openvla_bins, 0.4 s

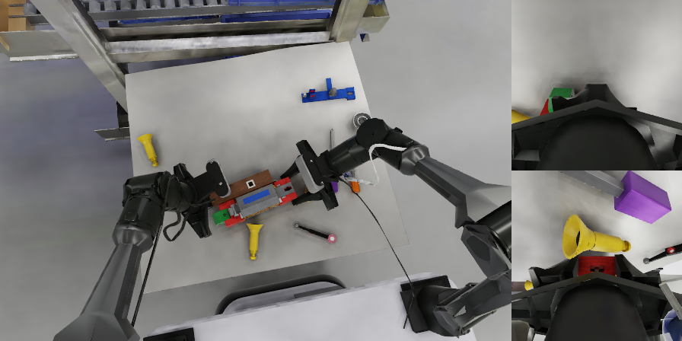R 84 40 746, -66 46 60, 38 89 -26, 50. L -111 73 732, 25 18 95, -40 -88 27, 0. Camera 750, 1 -27 -96

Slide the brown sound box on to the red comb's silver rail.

128 128 128 128 128 128 23 138 126 131 126 128 128 0
